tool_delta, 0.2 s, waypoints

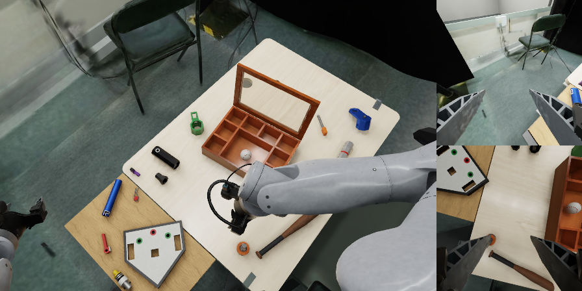R 59 779 222, -13 98 12, 43 -5 90, 69. L -515 788 245, -22 61 76, 97 4 25, 78. Camera 902, 0 88 47, 100 0 0

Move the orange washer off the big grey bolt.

R480461511502496496499
